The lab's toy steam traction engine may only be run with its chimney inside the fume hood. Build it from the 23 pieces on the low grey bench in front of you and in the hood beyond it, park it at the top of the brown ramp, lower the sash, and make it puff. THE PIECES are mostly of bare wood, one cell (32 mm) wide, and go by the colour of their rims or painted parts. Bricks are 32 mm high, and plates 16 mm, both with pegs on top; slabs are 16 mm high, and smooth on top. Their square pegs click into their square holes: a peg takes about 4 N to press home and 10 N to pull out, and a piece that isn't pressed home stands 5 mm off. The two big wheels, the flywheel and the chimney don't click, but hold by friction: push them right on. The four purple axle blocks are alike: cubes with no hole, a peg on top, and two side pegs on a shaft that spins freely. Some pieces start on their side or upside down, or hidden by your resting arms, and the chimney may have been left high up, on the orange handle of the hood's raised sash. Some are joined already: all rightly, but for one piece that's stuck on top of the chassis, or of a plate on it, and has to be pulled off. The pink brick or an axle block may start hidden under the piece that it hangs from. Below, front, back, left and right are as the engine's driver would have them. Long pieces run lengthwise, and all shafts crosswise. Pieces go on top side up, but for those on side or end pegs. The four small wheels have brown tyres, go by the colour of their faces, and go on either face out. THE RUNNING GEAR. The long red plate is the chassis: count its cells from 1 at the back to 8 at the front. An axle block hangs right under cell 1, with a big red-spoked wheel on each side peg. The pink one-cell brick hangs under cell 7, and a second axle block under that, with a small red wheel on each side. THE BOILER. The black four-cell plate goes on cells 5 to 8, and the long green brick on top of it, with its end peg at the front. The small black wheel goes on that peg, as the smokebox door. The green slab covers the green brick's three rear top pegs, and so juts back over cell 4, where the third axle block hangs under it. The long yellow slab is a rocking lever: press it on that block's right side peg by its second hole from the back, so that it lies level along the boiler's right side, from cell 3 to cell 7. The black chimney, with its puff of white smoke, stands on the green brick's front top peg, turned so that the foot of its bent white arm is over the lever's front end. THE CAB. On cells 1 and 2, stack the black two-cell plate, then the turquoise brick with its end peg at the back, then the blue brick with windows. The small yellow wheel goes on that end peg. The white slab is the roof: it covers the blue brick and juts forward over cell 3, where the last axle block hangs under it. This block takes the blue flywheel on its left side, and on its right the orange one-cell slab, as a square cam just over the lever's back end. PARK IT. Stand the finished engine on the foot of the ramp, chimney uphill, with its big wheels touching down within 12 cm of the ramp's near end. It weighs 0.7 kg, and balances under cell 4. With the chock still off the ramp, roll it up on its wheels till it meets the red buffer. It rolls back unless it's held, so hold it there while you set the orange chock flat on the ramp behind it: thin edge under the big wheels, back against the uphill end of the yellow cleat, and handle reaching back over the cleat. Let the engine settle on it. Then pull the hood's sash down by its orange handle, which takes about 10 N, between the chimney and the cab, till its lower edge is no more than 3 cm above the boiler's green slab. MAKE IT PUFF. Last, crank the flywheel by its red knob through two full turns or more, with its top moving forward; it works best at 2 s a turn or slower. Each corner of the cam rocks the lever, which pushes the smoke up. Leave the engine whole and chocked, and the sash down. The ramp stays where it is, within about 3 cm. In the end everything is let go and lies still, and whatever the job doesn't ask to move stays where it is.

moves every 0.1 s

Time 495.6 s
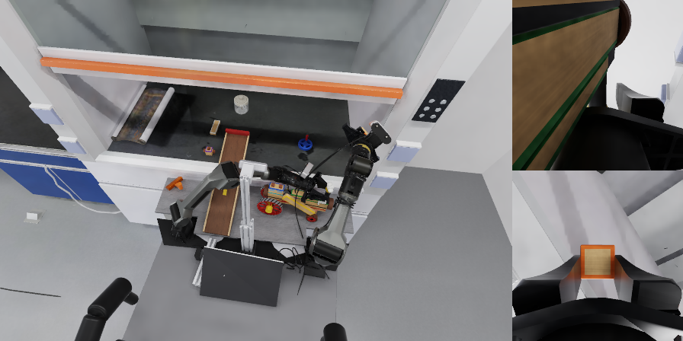C554 R594680419532534589429446546031 L578743393585485449552506585047

L500504500
L500504500
L500504500
L494499504502500503500
L487494508504500505500
L482493511506501507500
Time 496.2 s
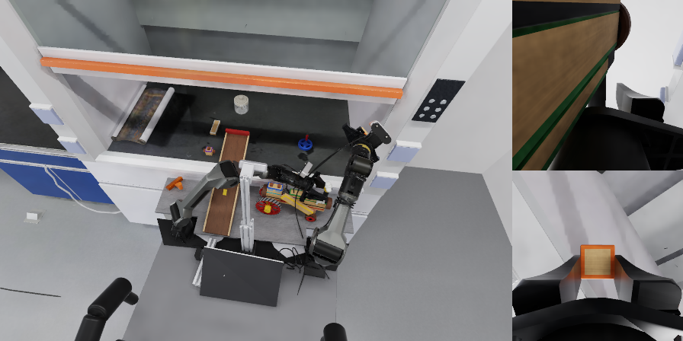C554 R594680419532534589429446546031 L576744394585490449552508585047

L480490514507501507500
L480483514507501507500
L480475512507501505500
L483464511507500503508
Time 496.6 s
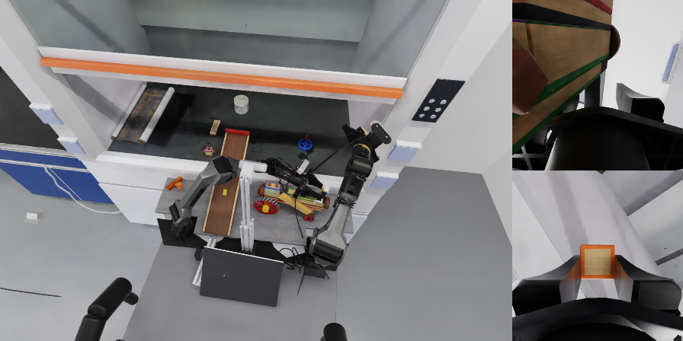C554 R594680419532534589429446546031 L569748399585507448551511585049

L486456511508499500508
L491446515509495494500
L496439517509492489500
L500436522510488484500
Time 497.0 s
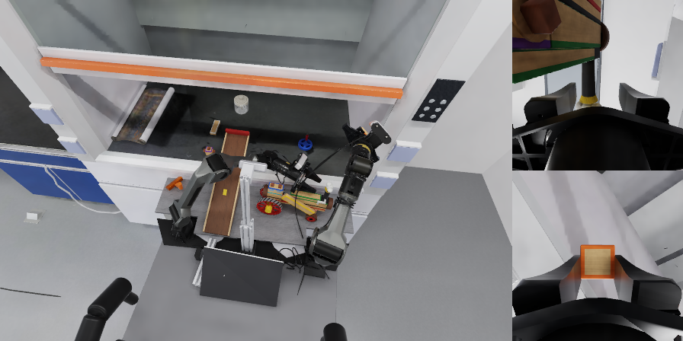C554 R594680419532534589429446546031 L567744404587515454546505589054

L502436526512485481500
L501436530512482480500
L500435532513481480500
L497436534513480481500
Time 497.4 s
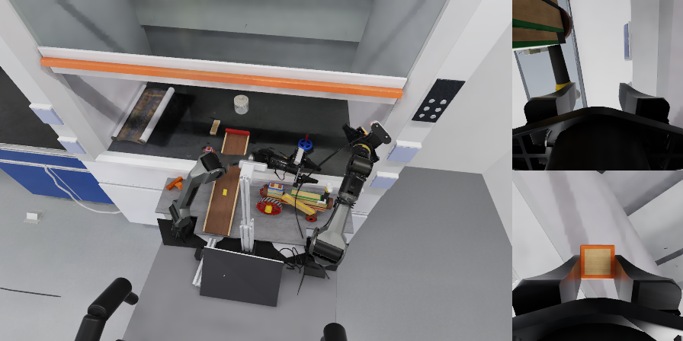C554 R594680419532534589429446546031 L568738414596512473528488595054

L495437534514480483500
L491439535514480485500
L488440535515480486500
L484442534515480488500
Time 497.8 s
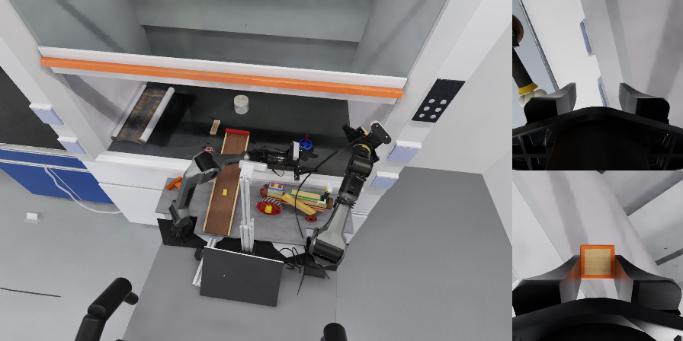C554 R594680419532534589429446546031 L566733426599510497505473596054

L482444534515480490500
L482448533513480493500
L482451533512481494500
L483456530509481497500
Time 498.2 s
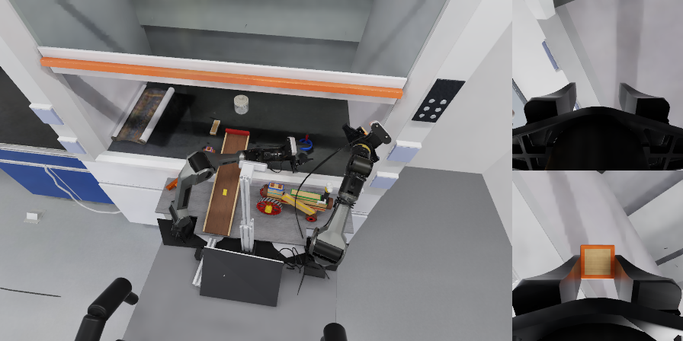C554 R594680419532534589429446546031 L560732439596514522484461591054

L485460527506481499500
L488466521502483501500
L491470514500486502500
L494472503497490504500
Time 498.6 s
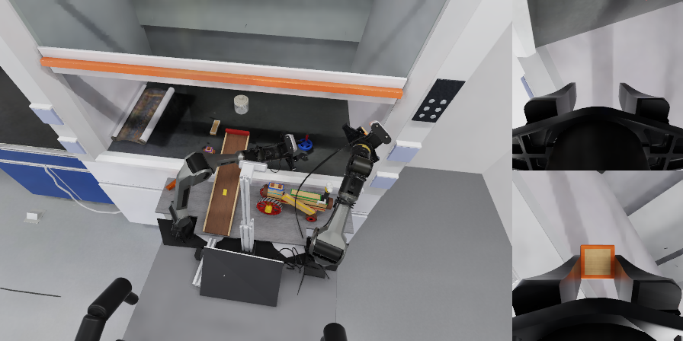C554 R594680419532534589429446546031 L554739448585531542471460587054

L496472496496493504500
L499473485494498504500
L501474478494501504500
L503473469493506504500
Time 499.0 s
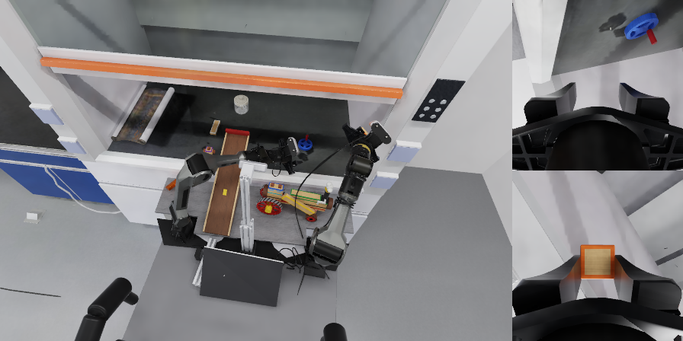C554 R594680419532534589429446546031 L550748444574554540473469591054

L505472465492509503500
L507463475497507497500
L509461474498509495500
L509462470497510495500
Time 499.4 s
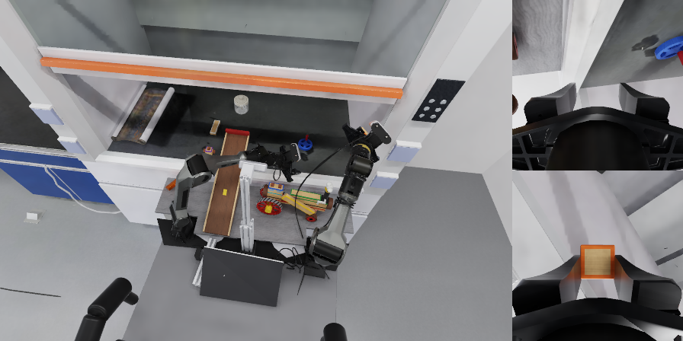C554 R594680419532534589429446546031 L549753433569568525484480597054

L510461474498509494500
L510460470497510494500
L509460467496511494500
L509460471497510493500
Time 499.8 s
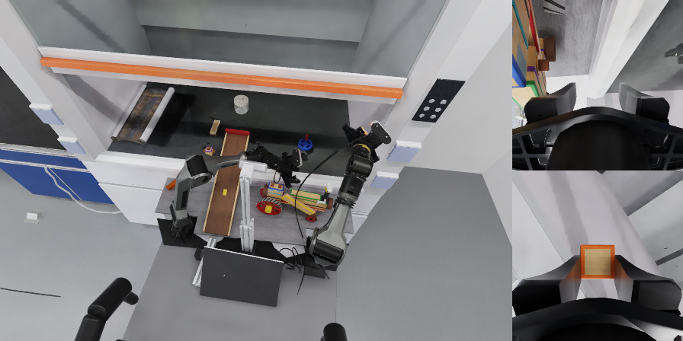C554 R594680419532534589429446546031 L548754421566574510496491600054

L509459468497512492500
L508459465496513492500
L508459468496512491500
L508460470497511491500
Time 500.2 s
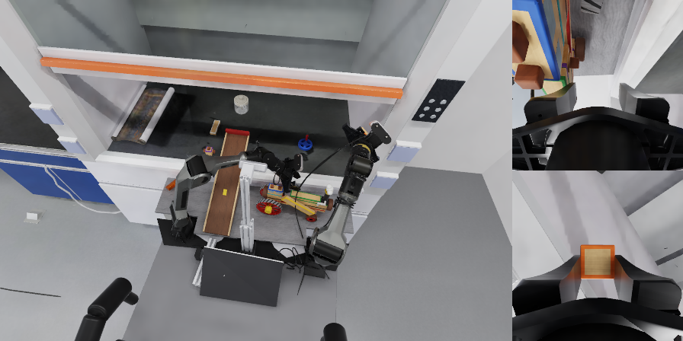C554 R594680419532534589429446546031 L548753412566575495508500600054

L507463470497511491500
L507465470497510491500
L507466473497509491500
L507467481499506492500
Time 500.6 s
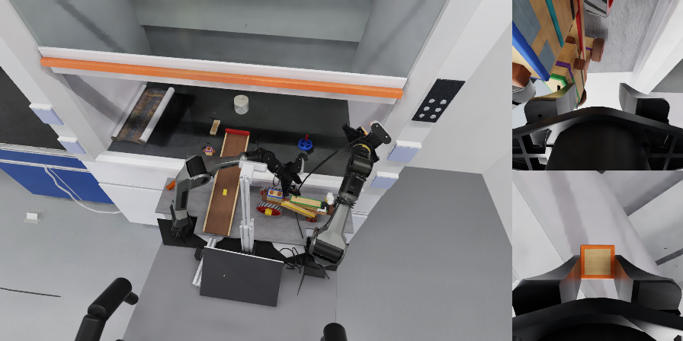C554 R594680419532534589429446546031 L548752404565574485517506598054

L506472487500504492500
L507475492501502492500
L507478493501502492500
L507479494501502492500
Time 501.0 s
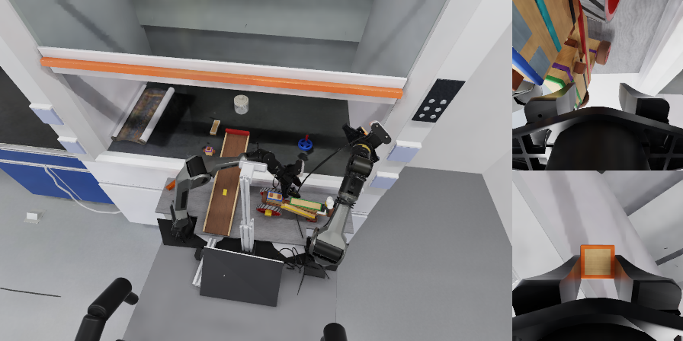C554 R594680419532534589429446546031 L548753402564574482519507598054

L508480495502501491500
L508481496502501491500
L509479497502500491500
L509476498502500492500
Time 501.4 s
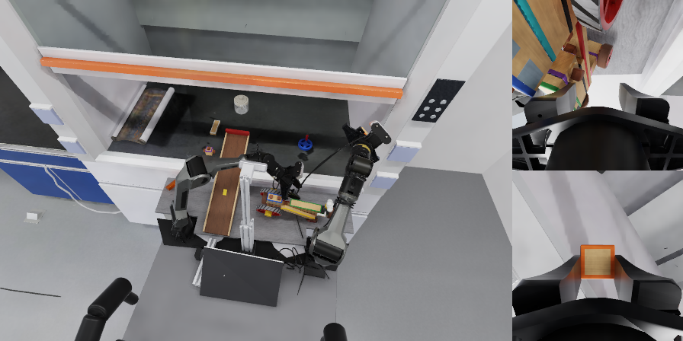C554 R594680419532534589429446546031 L548755401565573481520508598054

L508476498502500492500
L507475498502500493500
L507475499502501493500
L507475498502501493500
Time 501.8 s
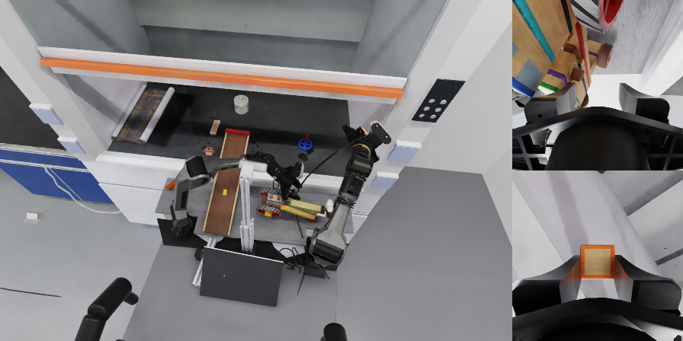C554 R594680419532534589429446546031 L548754401566573481520507598054

L507476499502500493500
L506480499501500494500
L504486501501500496500
L503493502
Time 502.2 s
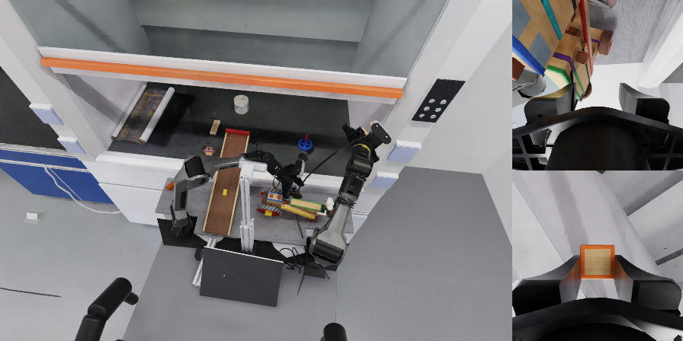C554 R594680419532534589429446546031 L550749400569570482521505598054

L501497502
hold
hold
hold
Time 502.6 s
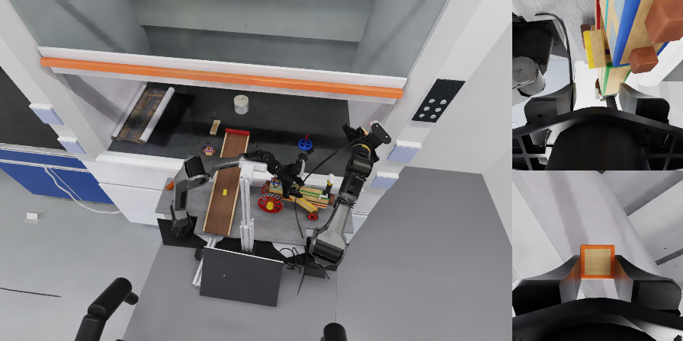C554 R594680419532534589429446546031 L550749401569570482521505598054

hold
hold
hold
hold
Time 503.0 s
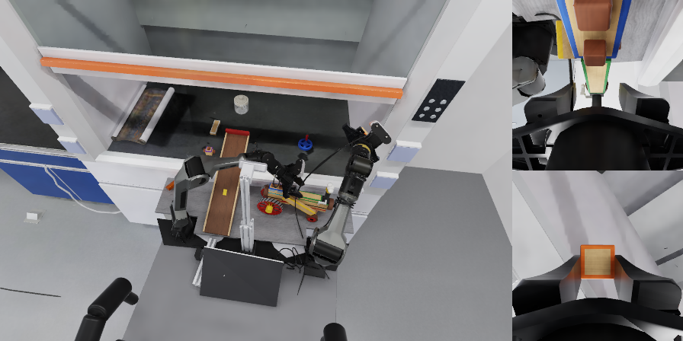C554 R594680419532534589429446546031 L550749401569570482521505598054

hold
hold
hold
L503505499499500499500
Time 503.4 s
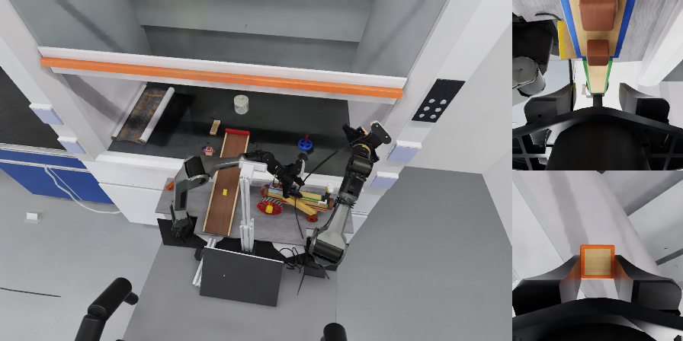C554 R594680419532534589429446546031 L550749401569570482521505598054

L505509498
L505509498
L504515499
L503519497
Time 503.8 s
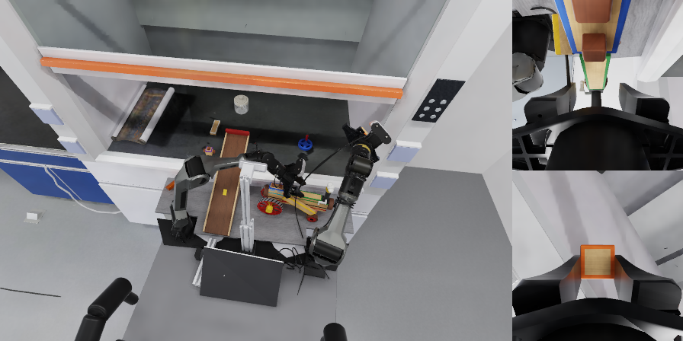C554 R594680419532534589429446546031 L551749401572568482521504598054

L503521497
L502519496
L502518496
L502518496
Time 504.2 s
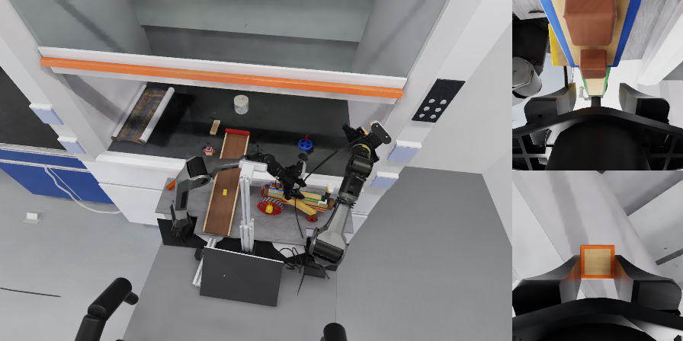C554 R594680419532534589429446546031 L552752401572568482521504598054

L502517496
L501516497
L500514497
L499513497499500502460
